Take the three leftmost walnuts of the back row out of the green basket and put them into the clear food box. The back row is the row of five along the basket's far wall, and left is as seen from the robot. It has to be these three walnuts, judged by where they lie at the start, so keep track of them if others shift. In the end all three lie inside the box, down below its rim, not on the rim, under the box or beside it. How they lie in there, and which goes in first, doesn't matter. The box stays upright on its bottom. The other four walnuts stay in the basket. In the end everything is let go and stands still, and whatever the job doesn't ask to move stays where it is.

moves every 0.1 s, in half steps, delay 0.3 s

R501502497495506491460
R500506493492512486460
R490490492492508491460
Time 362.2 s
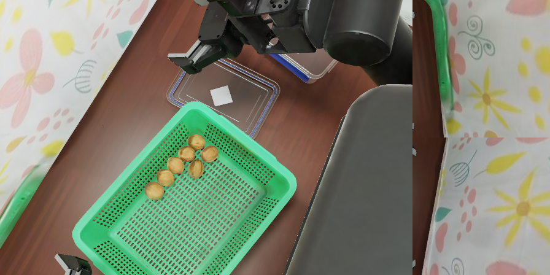C578 R486655328421557524530501595107e595650291 L437657228433558547557499582107e533651162

R494496487487510480468e445498613
R506504499485520464481e452482663
R508502486477528451491e480426758
R518504480470536439500e482330856
R542530472461544418500e444252886
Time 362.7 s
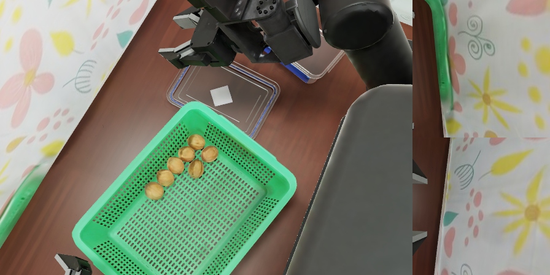C578 R485656325427563524535504594057e588652293 L437657228433558547557499582107e533651162

R574574478458554394500e395206853
R599610498466562380500e363204774
R613628527479572374500e349214698
R611628542491572386500e357262630
R599618543503570402500e360302581
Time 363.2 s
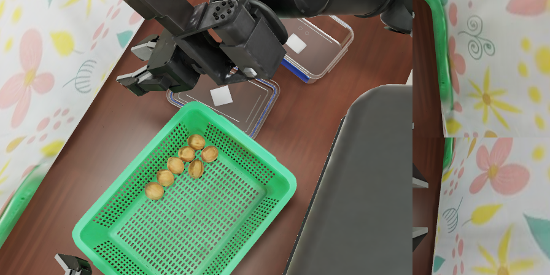C578 R471645304429570508531521593048e577635337 L437657228433558547557499582107e533651162

R578602525512560424500e360344539
R555584494515546448500e355386505
R529564452515528472500e347424469
R506544421513508487500e354458442
R494532398507496496500
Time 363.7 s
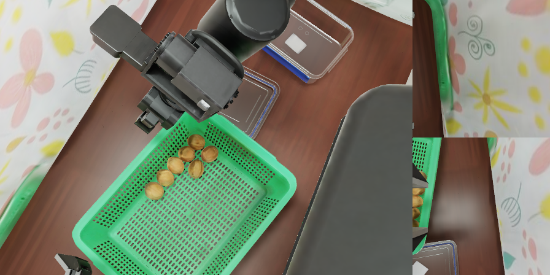C578 R480658294466594507555513583048e554609356 L437657228433558547557499582107e533651162

R487532391
R490550391
R490564400e425528401
R497584427e451532417
R498592452
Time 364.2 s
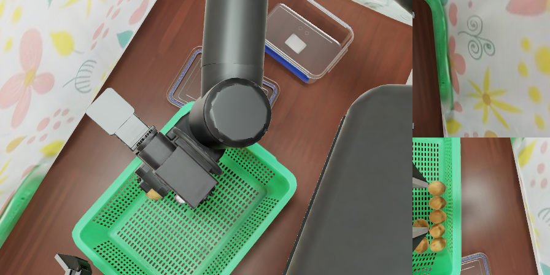C578 R481671272480597517565500576048e520602339 L437657228433558547557499582107e533651162

R504586479
R504572488
R502548496
R503530498
R501514497e492496491
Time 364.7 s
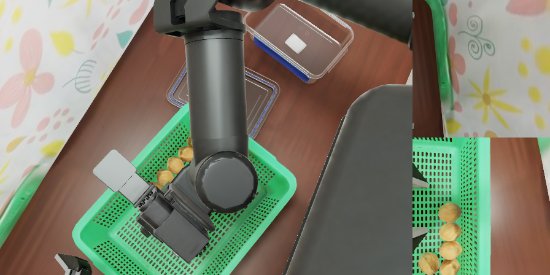C578 R479691258480597517565500576048e511610323 L437657228433558547557499582107e533651162

R502506496e491492494
hold
hold
hold
hold
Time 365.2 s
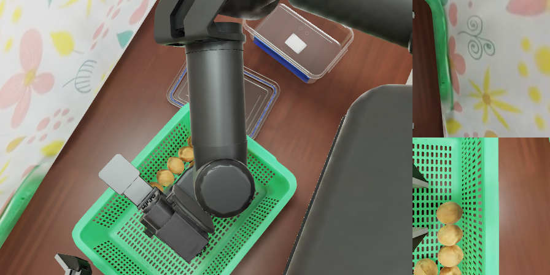C578 R480696258481597517565500576048e511612321 L437657228433558547557499582107e533651162

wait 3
R495504503
R491506508
R488510515
R487510517
R485510518
R484508517
R487510517
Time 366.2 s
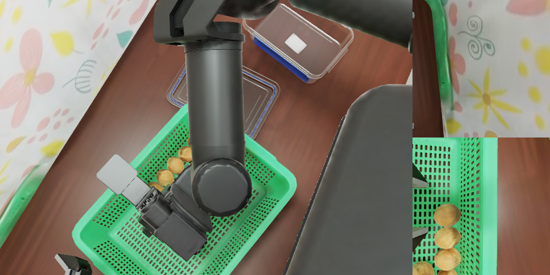C578 R479697258480597516564500577048e510612321 L437657228433558547557499582107e533651162

R487512517
R491514515
R492516514
R495518510
R497520511
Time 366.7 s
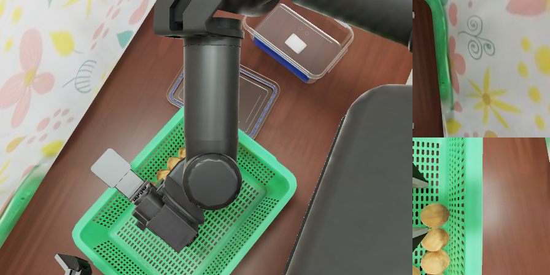C578 R475700261480597517564500577048e511612323 L437657228433558547557499582107e533651162

R498522508
R500522507
R498520504
R496522500
R500520500
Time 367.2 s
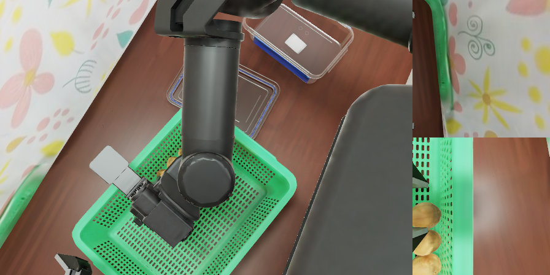C578 R474703262480596517565500576048e512613322 L437657228433558547557499582107e533651162

R501514502
R503506501500500500463e511514503
R503502501500500500463e512512504
R502502503499502498474
R501502506499502498479
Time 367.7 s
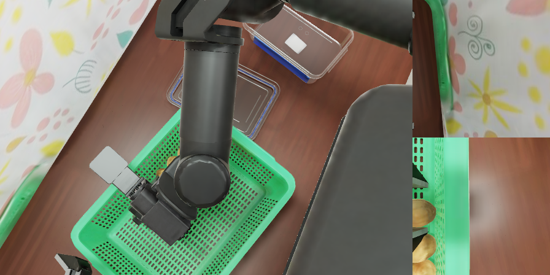C578 R473707263480596517565500576043e512615321 L437657228433558547557499582107e533651162

R501502506500502500479
R501502506502502499479
R502502503
hold
hold
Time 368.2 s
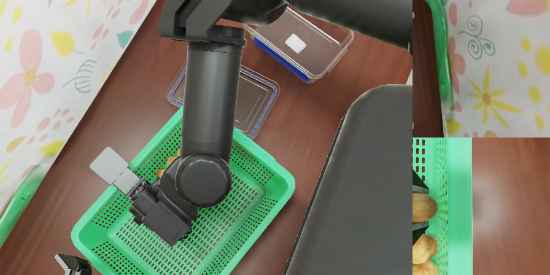C578 R473707262480597516565501576034e513616322 L437657228433558547557499582107e533651162

hold
R505480497
R510458494
R520428506
R529412524
R543414555
R554424580
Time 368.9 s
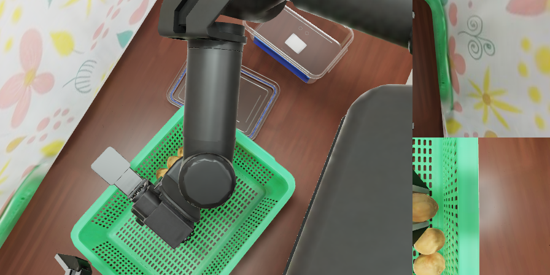C578 R475704262481597518565499576034e513615322 L437657228433558547557499582107e533651162

R562432593
R565434594
R569446596e584424587
R571458600e604424582
R575476604
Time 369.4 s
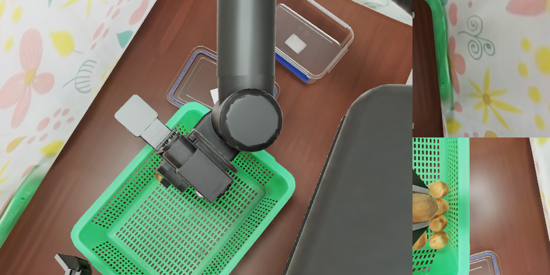C578 R487685277481597517565500576034e522603341 L437657228433558547557499582107e533651162

R580490603
R584502603
R582506602
R580506603e732496484
R578506605e745522444
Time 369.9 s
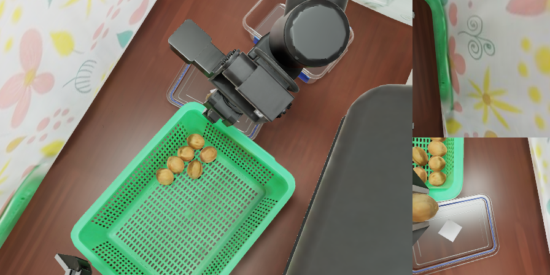C578 R506677302480597517565500576034e551588361 L437657228433558547557499582107e533651162

R576506608
R573504608
R572504610
R575508611
R562518593e542476462
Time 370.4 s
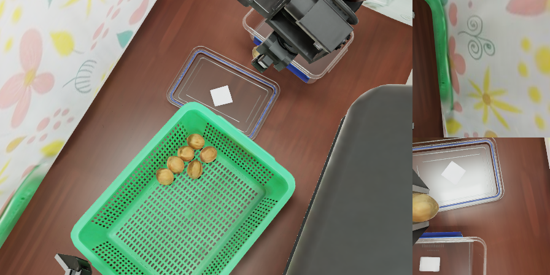C578 R530680329481597516564500577034e608588352 L437657228433558547557499582107e533651162

R546526575e514474489
R526526543
R512524523
R500514507
R497504502
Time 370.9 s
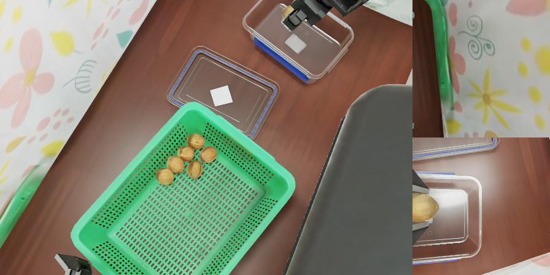C578 R544684350480597517565500576034e625586339 L437657228433558547557499582107e533651162

R496498500
R496498500
R497498502
R497498502
R497498502
R496500500
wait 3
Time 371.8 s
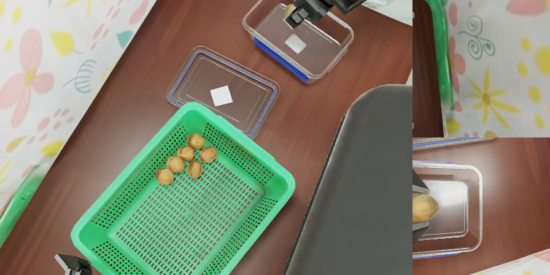C578 R545687352481597517565500576033e625586339 L437657228433558547557499582107e533651162

hold
R496522505
R490546511
R490566513
R488576515
R491566512
R495554510
